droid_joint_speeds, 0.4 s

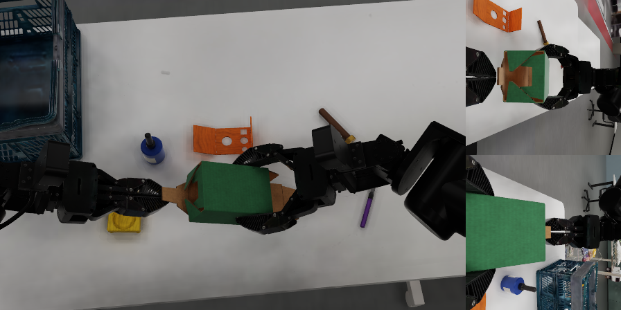R joints -38 -40 70 -75 -33 -12 45, 410 -17 115, 3 91 -41, 100 -3 0, 81. L joints -31 43 -53 -69 28 -16 -64, 413 104 122, -4 -90 -43, -100 4 1, 0. Camera 146 19 905, 39 -4 -92, -11 -99 0

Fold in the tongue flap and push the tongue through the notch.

[0.00, 0.00, 0.00, 0.00, 0.00, 0.00, 0.00, 0.35, -0.01, 0.03, -0.01, -0.30, -0.01, 0.25, 0.14, 1.00]
